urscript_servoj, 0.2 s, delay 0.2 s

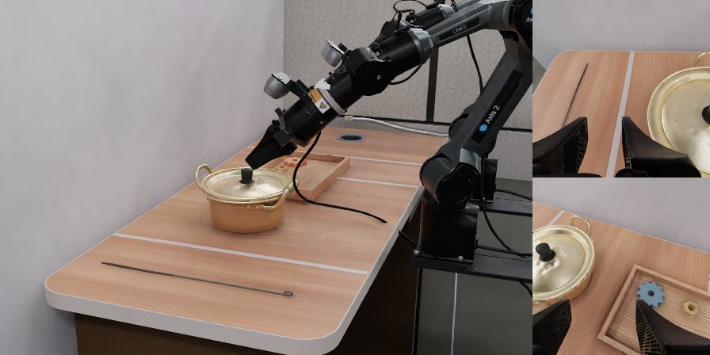R joints 27 66 -39 -11 21 17, 282 4 173, 67 33 -66, 41 -91 -3, 55. L joints 24 63 -33 -19 17 33, 283 274 158, 72 26 -65, 22 -96 -14, 30. Camera -157 1268 484, 37 -87 -31, -92 -39 0
servoj([0.4629, 1.1537, -0.6770, -0.1855, 0.3650, 0.2918]) # right
rq_move(114) # right
servoj([0.4268, 1.0914, -0.5699, -0.3387, 0.2882, 0.5828]) # left
rq_move(179) # left

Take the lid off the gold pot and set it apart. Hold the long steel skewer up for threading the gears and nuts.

servoj([0.5582, 1.4367, -0.9642, -0.1244, 0.5283, 0.2708]) # right
servoj([0.5474, 1.4075, -0.8174, -0.3803, 0.4395, 0.7379]) # left
